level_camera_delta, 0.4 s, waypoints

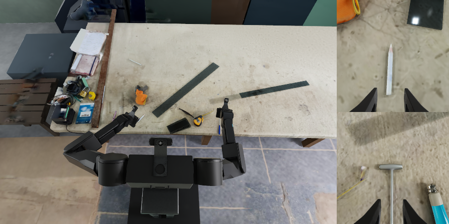R 386 1208 695, 8 79 61, 99 0 -14, 23. L -220 1214 645, 39 76 51, 80 -1 -59, 28. Camera 1278, 0 87 50, 100 0 0

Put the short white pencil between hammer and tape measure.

R503476504504499500502 L500500500500500500501
